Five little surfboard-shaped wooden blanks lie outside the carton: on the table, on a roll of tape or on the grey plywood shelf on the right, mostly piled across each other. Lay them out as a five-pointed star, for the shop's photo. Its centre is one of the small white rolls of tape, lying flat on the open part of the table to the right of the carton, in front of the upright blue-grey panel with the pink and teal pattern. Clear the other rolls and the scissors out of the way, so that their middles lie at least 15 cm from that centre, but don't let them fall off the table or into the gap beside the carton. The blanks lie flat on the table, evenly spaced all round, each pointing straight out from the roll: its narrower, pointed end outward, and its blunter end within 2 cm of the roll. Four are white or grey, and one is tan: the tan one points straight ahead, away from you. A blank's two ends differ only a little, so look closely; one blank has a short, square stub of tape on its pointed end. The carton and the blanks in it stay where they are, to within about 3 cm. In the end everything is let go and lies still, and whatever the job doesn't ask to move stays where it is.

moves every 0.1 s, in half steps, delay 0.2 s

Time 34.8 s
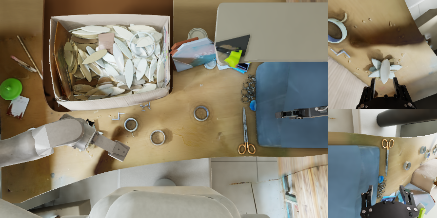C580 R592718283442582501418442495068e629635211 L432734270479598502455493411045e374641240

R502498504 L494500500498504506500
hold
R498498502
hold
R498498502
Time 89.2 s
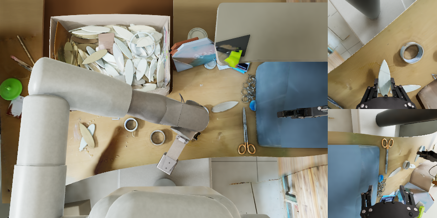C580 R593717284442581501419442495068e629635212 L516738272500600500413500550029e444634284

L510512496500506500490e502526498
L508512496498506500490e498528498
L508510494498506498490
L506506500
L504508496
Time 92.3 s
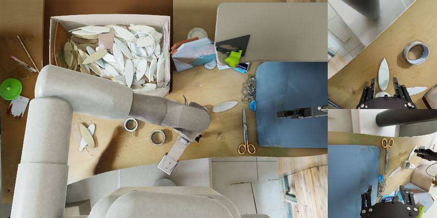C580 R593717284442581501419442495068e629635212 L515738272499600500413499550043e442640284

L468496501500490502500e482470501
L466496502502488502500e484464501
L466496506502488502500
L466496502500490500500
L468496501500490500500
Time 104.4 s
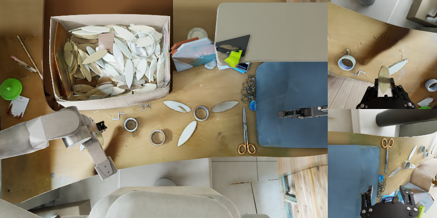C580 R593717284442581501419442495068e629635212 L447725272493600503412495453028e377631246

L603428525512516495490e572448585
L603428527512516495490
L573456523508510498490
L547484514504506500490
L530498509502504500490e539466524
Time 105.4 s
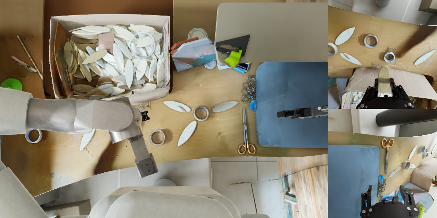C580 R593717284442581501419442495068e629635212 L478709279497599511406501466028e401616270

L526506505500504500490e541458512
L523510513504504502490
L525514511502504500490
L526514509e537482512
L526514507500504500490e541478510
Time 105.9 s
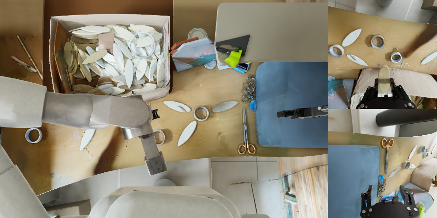C580 R593717284442581501419442495068e629635212 L485710280498599512405502469028e410612274

L523512513
L525514511500504500490
L526516507
L518512503500504500490e528490507
L520510505e530486505
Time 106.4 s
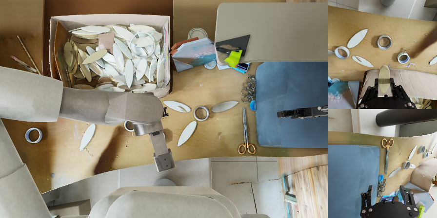C580 R593717284442581501419442495068e629635212 L491713282499599512404502472028e417610276

L521510511
L525514513502504500490
L527516511
L526516509500504500490
L526516509
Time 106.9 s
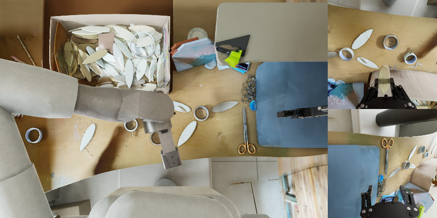C580 R593717284442581501419442495068e629635212 L496716285499599512403502474028e424610278

L527514511500504500490
L529514511
L520510507500504500490
L518512507
L523514511502504498490
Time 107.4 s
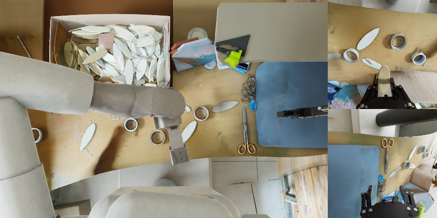C580 R593717284442581501419442495068e629635212 L502719287499599512403502477028e430613280

L525516513
L525516511500504500490
L525514513
L525514513500504500490
L525516513
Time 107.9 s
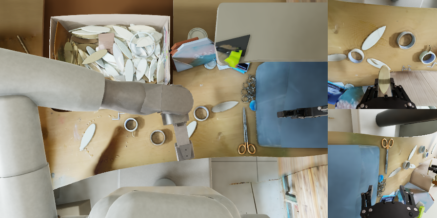C580 R593717284442581501419442495068e629635212 L507722290500599513402503479028e435615282

L525516513500504500490
L518512507
L516512509e508524506
L521514513500504500490e508528506
L525516513
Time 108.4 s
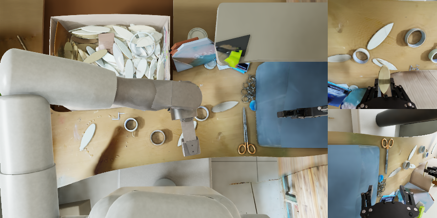C580 R593717284442581501419442495068e629635212 L512725293500599514402503482028e439619283

L525514513500504498490
L523514515
L523516515500504500490
L523516515
L523516515502504500490e514532503
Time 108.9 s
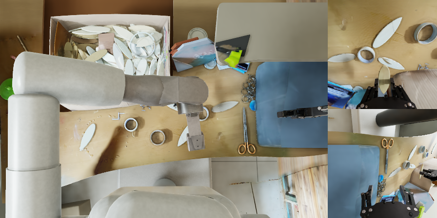C580 R593717284442581501419442495068e629635212 L517728297501599513401503485028e443624283

L517512511e506530502
L518512507
L521510515500502500490
L523510519500504500490
L521512519
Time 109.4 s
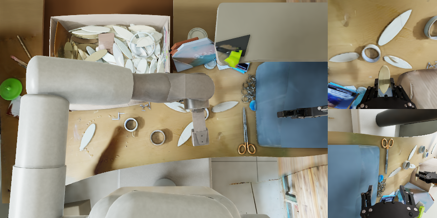C580 R593717284442581501419442495068e629635212 L522731301502599514401504487028e446629284

L521512519500504500490e512528499
L521512519e512530499
L523514513500502498490
L523512515500504498490
L516508509
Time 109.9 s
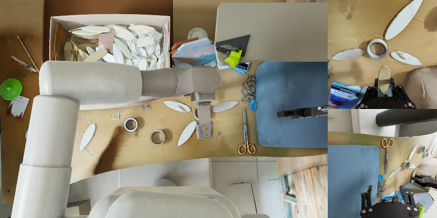C580 R593717284442581501419442495068e629635212 L526733306502599515401504490028e450633283

L510512510
L508518506
L508520504500502500490e506530498
L508518504e504530498
L508516500498502500490
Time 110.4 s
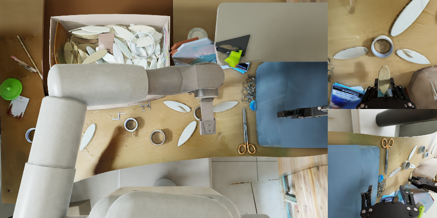C580 R593717284442581501419442495068e629635212 L529736309503599515400504493028e453636283

L506514504
L508514502
L506514502
L506512502500502498490e500522498
L504508502e496522498
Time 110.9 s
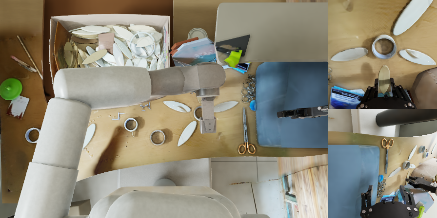C580 R593717284442581501419442495068e629635212 L530739310503599514400504493028e454640282

L502508496
L502510498
L502512500
L502512500
L502510498
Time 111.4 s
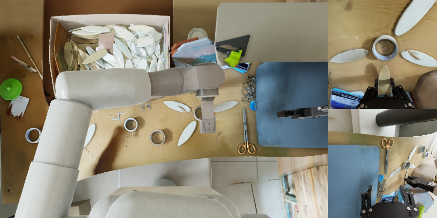C580 R593717284442581501419442495068e629635212 L530741310504599515400504494028e454643282

L502510498
L502510498e500520496
L504510498e500522496
L504512494
L500510498
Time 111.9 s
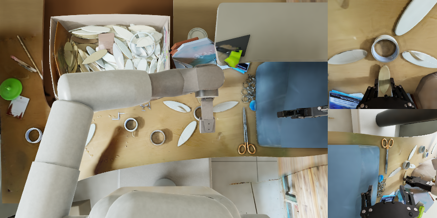C580 R593717284442581501419442495068e629635212 L531743310504599515400505494028e454645282

L500506498500500500517
L502502500500500500517
L502502500500500500514
hold
L502502496
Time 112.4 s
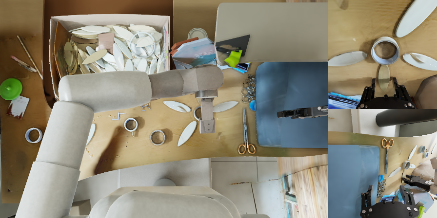C580 R593717284442581501419442495068e629635212 L530744311503599515400504494043e454647281

hold
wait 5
L500480500
L498462500
L476444493500504502500
L453438482498506502500
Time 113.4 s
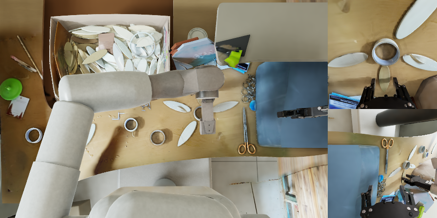C580 R593717284442581501419442495068e629635212 L531742309504599514400504494044e451645282

L431432469494510502500
L416428464494512504500
L408426460494512504500
L408426458494512502500
L435452471496508502500e442432491
